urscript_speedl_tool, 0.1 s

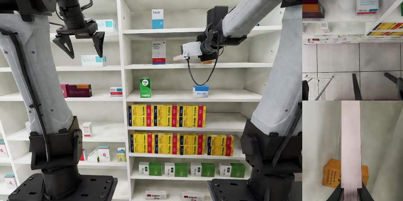R 226 -30 708, 6 14 99, -17 -97 14, 14. L -224 -22 541, 3 90 44, 100 -1 -5, 98. Camera 173, 0 26 96, 100 2 0

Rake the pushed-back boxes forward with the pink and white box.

speedl(in_tool([0.049, 0.028, 0.066, 0.02, -0.32, 0.09]), a=5) # right
rq_move(230) # right
speedl(in_tool([0.000, 0.000, 0.000, 0.00, 0.00, 0.00]), a=5) # left
rq_move(0) # left
